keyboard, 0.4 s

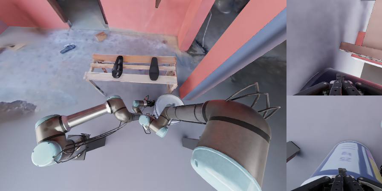R 132 902 106, 42 90 9, -63 22 74, 1. L 174 1135 348, 88 45 11, 40 -86 32, 0. Camera 1178, 0 92 38, 100 1 0

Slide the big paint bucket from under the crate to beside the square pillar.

R> d2 r1 w3 x1 L> d1 r2
